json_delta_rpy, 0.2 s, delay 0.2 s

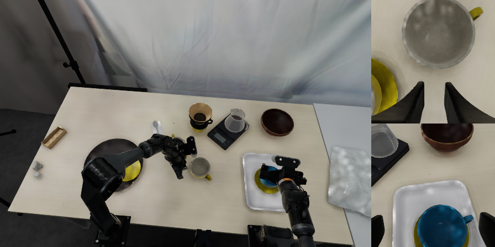R 238 -330 191, 73 -8 -68, -11 -99 0, 99. L 263 40 95, 8 -40 -91, -97 -25 2, 21. Camera -137 15 1023, 56 3 -83, 8 -100 2

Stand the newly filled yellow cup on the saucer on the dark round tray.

{"right": {"grip": 1.00}, "left": {"position": {"x": 0.0, "y": 0.3, "z": 0.2}, "rotation": {"roll": -0.2, "pitch": 0.2, "yaw": -0.3}, "grip": 0.20}}
